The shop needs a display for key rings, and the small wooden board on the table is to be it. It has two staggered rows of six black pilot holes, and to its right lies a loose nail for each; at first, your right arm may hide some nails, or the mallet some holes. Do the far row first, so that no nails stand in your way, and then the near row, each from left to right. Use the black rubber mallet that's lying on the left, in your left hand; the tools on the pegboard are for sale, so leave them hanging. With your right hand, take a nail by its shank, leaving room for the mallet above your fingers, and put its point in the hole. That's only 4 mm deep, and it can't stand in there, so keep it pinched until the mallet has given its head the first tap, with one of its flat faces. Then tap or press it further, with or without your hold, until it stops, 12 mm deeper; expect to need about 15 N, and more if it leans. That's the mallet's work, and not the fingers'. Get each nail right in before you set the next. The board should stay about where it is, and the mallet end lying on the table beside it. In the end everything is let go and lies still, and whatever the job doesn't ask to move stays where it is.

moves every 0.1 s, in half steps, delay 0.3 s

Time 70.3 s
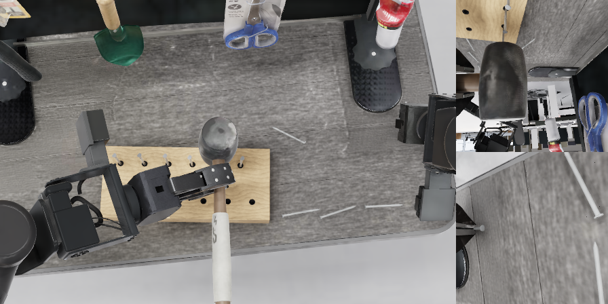C572 R568775347494591542401490507002e600671266 L495745314587535535537407503021e417696227

R438454464481540540499 L424498480
R429456457479540540499 L424498480
R412460446479538540499 L424500482
R403464441479540542499 L426500482
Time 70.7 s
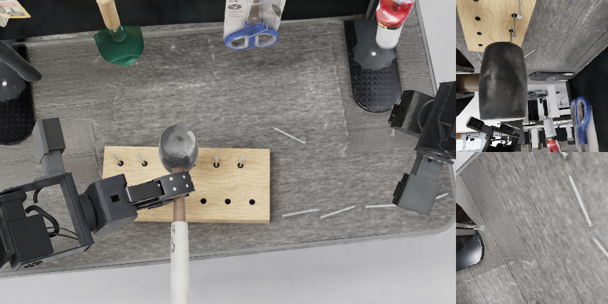C572 R559766343480592533412468535002e604671262 L481744311587535535536407503021e409693223

R390468433479540542499 L428504483
R384472431479540540499 L432506483
R374476429479538542499 L441504484
R366478430476538543499e470564452 L447504487
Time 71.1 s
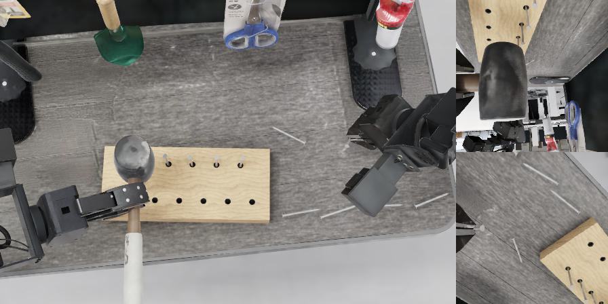C572 R539758332463588529439454564002e607675255 L467743307587535535536407503021e401689220

R363484432477538541499e454572450 L461504491
R361488434476540543499 L472506494
R362496440476540543499 L484504496
R366500447476540543499 L490504499
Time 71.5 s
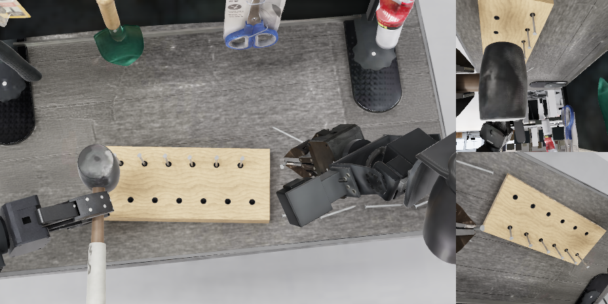C572 R515753321447580529475452584002e603685247 L457744304587535535536407503021e397686219

R373508456476540543499 L494502499
R378514464476542543499 L496502499
R396526481477540541499
R405532488477538539499
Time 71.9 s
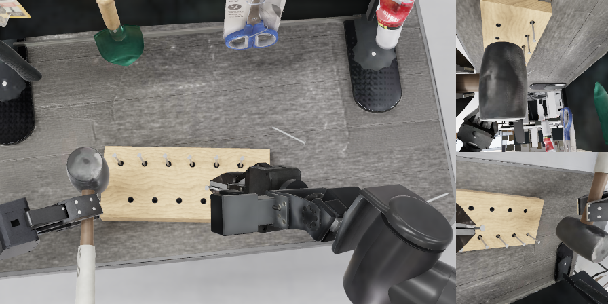C572 R489753311434566536514464592002e588697237 L455744304587535535536407503021e396685218

R429538501480536534499
R439538506482530530499
R460536515485526524499e455502508
R470532516487522521499e467496522
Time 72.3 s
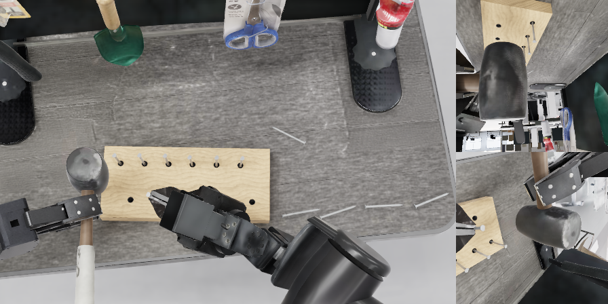C572 R470758310429553546546485588002e571705228 L455744304587535535536407504021e396685218

R488518517495510509499
R495504507
R498496504
R499496504
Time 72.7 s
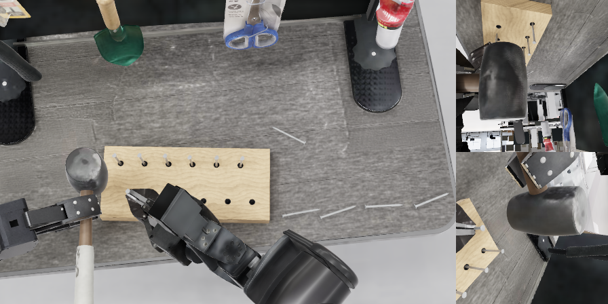C572 R464765312429547552559500581002e562705228 L455744304587535535537407504021e396685218

R499498504
hold
hold
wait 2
R500502500 L506502499
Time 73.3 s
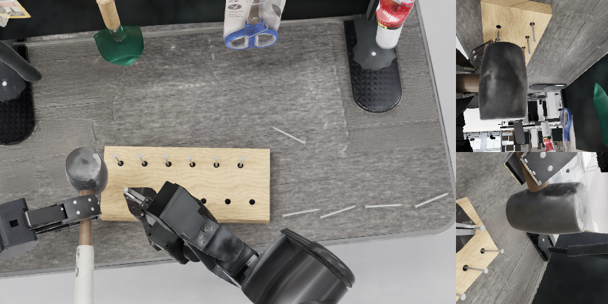C572 R464764312429547552559500581002e561705229 L455744304587536535537407504021e397685218

R498504498 L514504500
R498508498 L531508498
R498510498e513494524 L545512498
R500512500e516492530 L545516496
R505512505 L539520495498502498490
R504510502 L521528493
R502508498 L507532491
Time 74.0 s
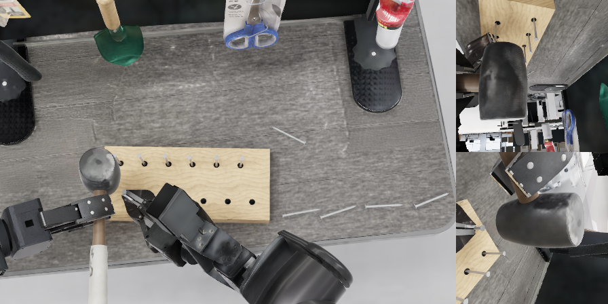C572 R463766312428547552559501581002e562705231 L461746304587536535537407503021e399687218

R500506498e510494519 L499530490
R498506498e511494524 L500534486
R500506498 L500534486
R498508498 L500534484495502505490
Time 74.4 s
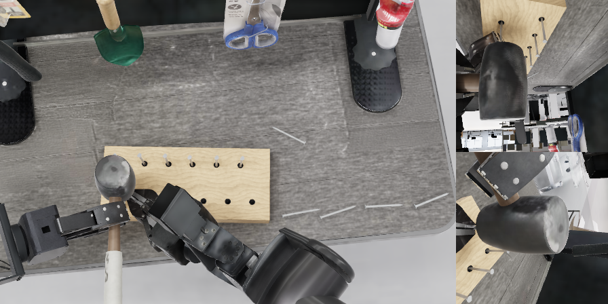C572 R464767312429547553560501580002e563704233 L463750303588534535535406503021e401689219

R498504498 L500530484495502505490
L498528486495502505490
L498526486495500505490
L500524486495500505490
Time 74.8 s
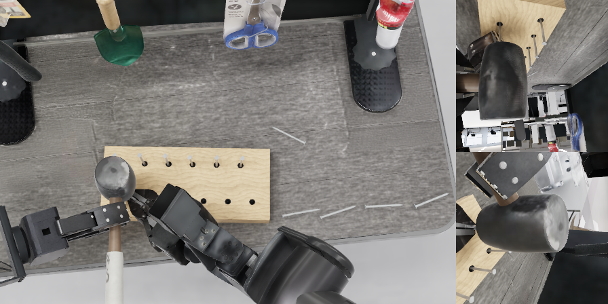C572 R464769313429547552559500581002e564704236 L463752303588532535534406502021e401689219

L500524486495500505490
L498524486495502505490
L498524486495502505490
L498524486495502505490
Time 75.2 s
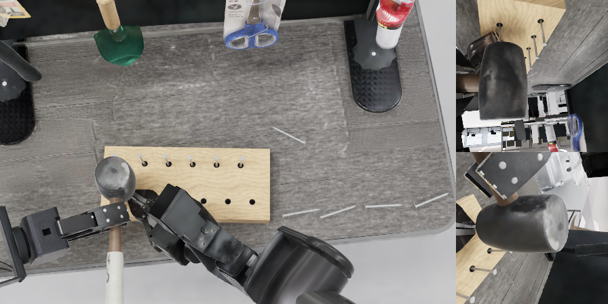C572 R464769313429547552559500581002e564704236 L463752303588532535534406502021e402689219

L500524486495500505490
L500524486495500505490
R502498496500500500518 L498528484495500505490
R505498495500500500518 L496530483495500505490
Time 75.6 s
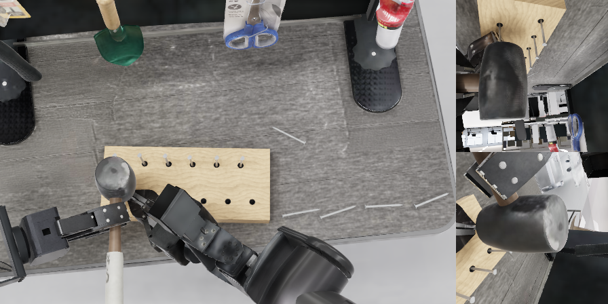C572 R464769313429547552559500581002e564704236 L463752303588532535534406502021e402689220

R522492487496494485514 L496532481495502505490
R543492481492488469500 L496530481495502505490
R567474484493482457500e572474550 L498526484495502505490
R584470487490478448500e566464567 L498524486495500505490
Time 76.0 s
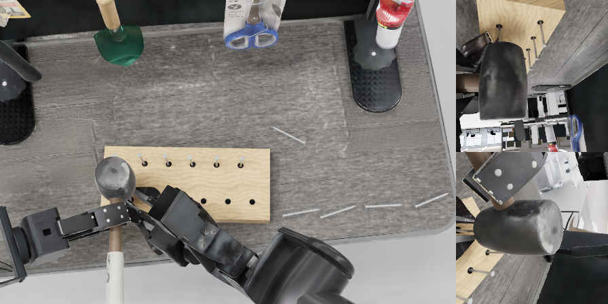C572 R465769310430551550557499582018e567703237 L463753303588532535534406502021e402689219

R605470499491476440500 L498526486495500505490
R612470506491476440500 L498526486496502503490
R615476513491474440500 L498528484496502503490
R616482521492474438500 L500528484495502505490
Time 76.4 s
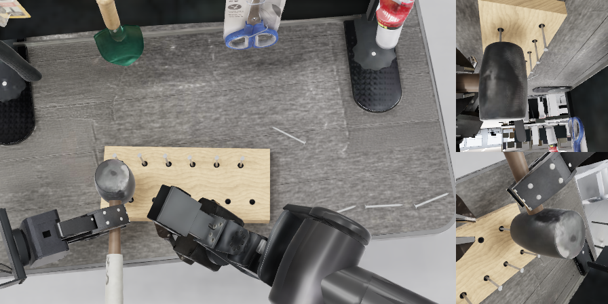C572 R481766305447578534542489590018e577697247 L463753303588533535535406502021e402689220

R614490527492474438500 L498530482495500507490
R609494530492474436500 L499532480493500507490
R603502533492474434500 L497536477493502505490
R586504535492474436500 L495538475493502505490
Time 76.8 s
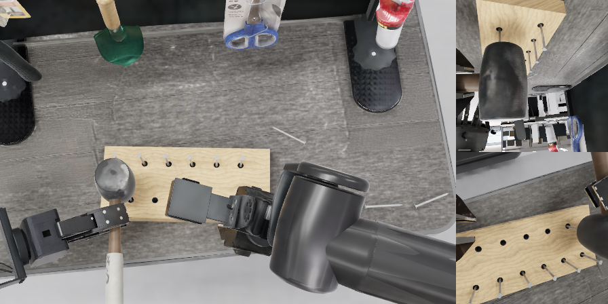C572 R504765304480596517518486597018e578685263 L463754303588532536534406501021e402690220

R564508534494474439500 L495540475493502507490
R548510534495474441500 L495542473493502509490
R521510527496478453500 L495542473493502509490
R505508523497482461500 L495542473493502509490
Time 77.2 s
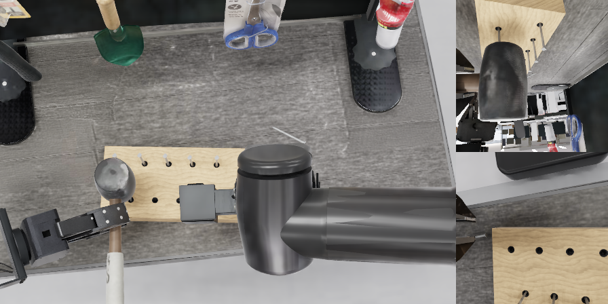C572 R523768306522597507495494600018e566673276 L463754303588530536532405500021e402690220

R498504514501490480500 L495542473491502509490
R496502503503496494500 L495540473491502509490
L495540473491502509490
L495540473491502509490
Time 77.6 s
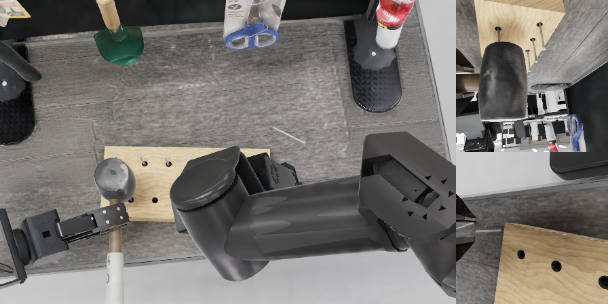C572 R526771309546588508481500598018e549669278 L463754303588530536532405500021e403690220

L495540473491502509490
L495540473493502509490
L495540473493502509490
L495540473491502509490
R500514502 L496526481491502509490
R500528502 L497512490491502509490
R502532496 L499500494493502509490
R501532490 L500488500495502505490
